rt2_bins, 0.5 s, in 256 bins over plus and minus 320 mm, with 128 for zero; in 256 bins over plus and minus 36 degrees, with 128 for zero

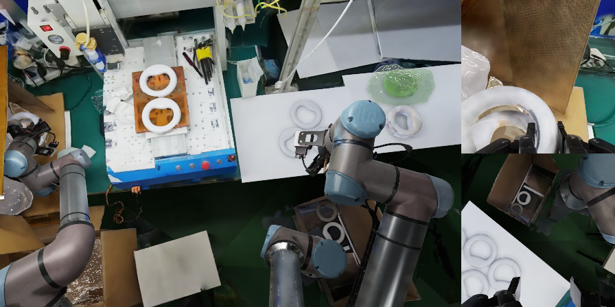R 266 -388 381, 0 0 -100, -29 96 0, 61. L 969 393 85, 75 -12 -64, -15 -99 2, 27. Camera 197 -60 1220, 24 -14 -96, -49 -87 0

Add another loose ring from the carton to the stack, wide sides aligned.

0 119 139 126 128 128 124 79 128 128 128 128 128 128 255
